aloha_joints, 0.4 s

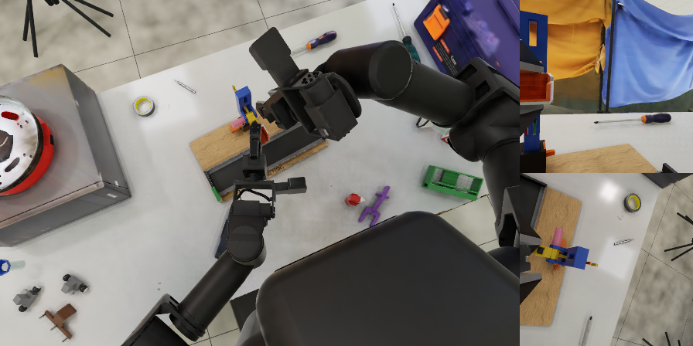R joints -43 -38 44 -125 -127 53 -90, 396 -63 314, 52 20 -83, 38 -93 1, 28. L joints -2 22 -61 -101 -69 38 6, 394 -33 151, 91 -38 -15, -17 -2 -99, 28. Camera 158 49 893, 18 -7 -98, -36 -93 0
[-0.033, 0.387, -1.065, -1.767, -1.204, 0.657, 0.113, 0.26, -0.744, -0.661, 0.775, -2.181, -2.224, 0.930, -1.562, 0.26]

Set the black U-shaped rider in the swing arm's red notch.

[-0.033, 0.387, -1.065, -1.767, -1.204, 0.657, 0.113, 0.00, -1.251, -0.487, 1.178, -1.635, -2.511, 0.727, -1.536, 0.00]
